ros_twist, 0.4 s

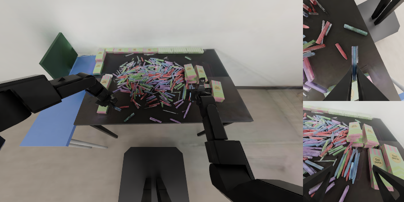R 600 -271 103, 82 -10 -56, -2 -99 14, 99. L 499 272 66, -16 -32 -94, -90 43 1, 10. Base. Camera 217 25 626, 50 0 -87, 0 -100 0

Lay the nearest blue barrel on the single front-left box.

right_twist: {linear: {x: 0.000, y: 0.000, z: 0.000}, angular: {x: 0.00, y: 0.00, z: 0.00}}
right_gripper: {position: 0.099}
left_twist: {linear: {x: 0.056, y: 0.120, z: -0.011}, angular: {x: 0.03, y: 0.02, z: 0.46}}
left_gripper: {position: 0.003}
cmd_vel: {linear: {x: 0.000, y: 0.000}, angular: {z: 0.000}}
